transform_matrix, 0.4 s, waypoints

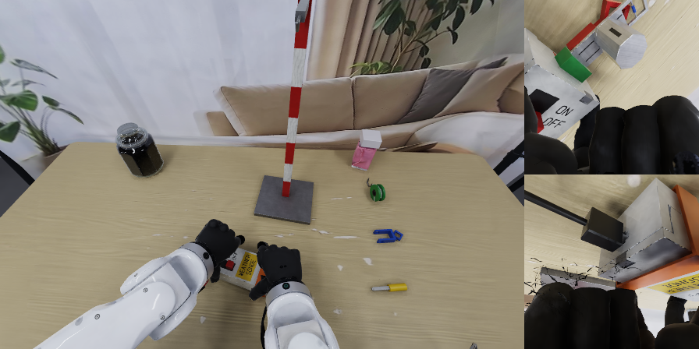R 381 -22 41, 22 48 -85, -95 30 -8, 69, tips -11 -78 210, 9 -177 203, -4 -128 129, 4 -129 100, 23 -132 101. L 421 97 43, 1 2 -100, 95 -30 1, 56, tips -24 99 202, -12 186 194, -21 139 96, -6 135 87, 10 128 81. Camera 161 -12 621, 68 1 -74, 0 -100 -1
right matrix: -0.216 -0.950 0.225 0.381 -0.824 0.301 0.480 -0.022 -0.523 -0.082 -0.848 0.041; gripper: 0.069; thumb: -0.011 -0.078 0.210; index: 0.009 -0.177 0.203; middle: -0.004 -0.128 0.129; ring: 0.004 -0.129 0.100; little: 0.023 -0.132 0.101
left matrix: 0.300 0.954 0.013 0.421 0.954 -0.300 0.023 0.097 0.026 0.006 -1.000 0.043; gripper: 0.056; thumb: -0.024 0.099 0.202; index: -0.012 0.186 0.194; middle: -0.021 0.139 0.096; ring: -0.006 0.135 0.087; little: 0.010 0.128 0.081

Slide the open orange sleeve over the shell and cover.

right matrix: -0.203 -0.956 0.209 0.374 -0.821 0.283 0.497 -0.022 -0.534 -0.071 -0.842 0.042; gripper: 0.028; index: 0.009 -0.178 0.203
left matrix: 0.316 0.949 0.003 0.414 0.949 -0.316 0.007 0.088 0.007 0.001 -1.000 0.041; gripper: 0.014; index: -0.013 0.186 0.194
